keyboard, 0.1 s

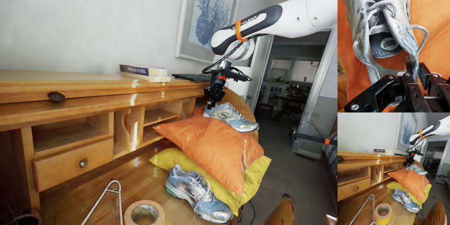R 225 167 775, -9 99 -10, -83 -13 -54, 13. Camera 472, 3 27 96, 99 -11 0

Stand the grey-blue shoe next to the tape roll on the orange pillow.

> f3 x13
